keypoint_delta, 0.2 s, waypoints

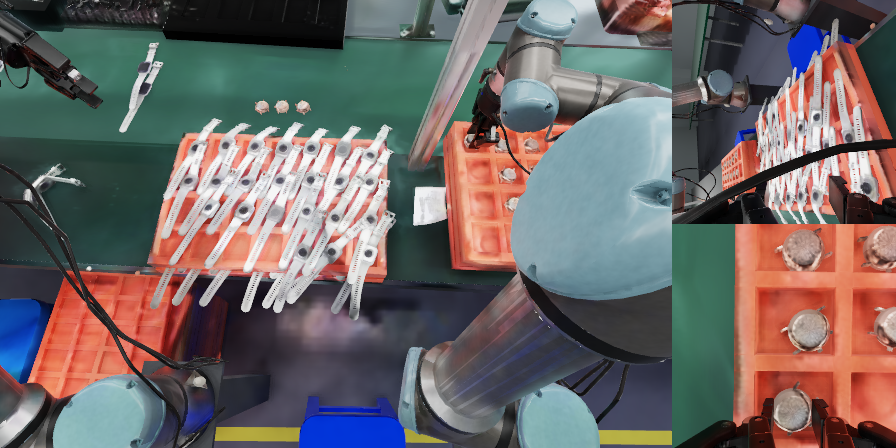R 320 663 496, 1 100 4, -5 5 -100, 35. L -455 497 470, 78 50 -38, -45 87 22, 53. Camera 755, 0 92 39, 100 0 0

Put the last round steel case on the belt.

R500494498498502465502498535 L499502500503494499499501503
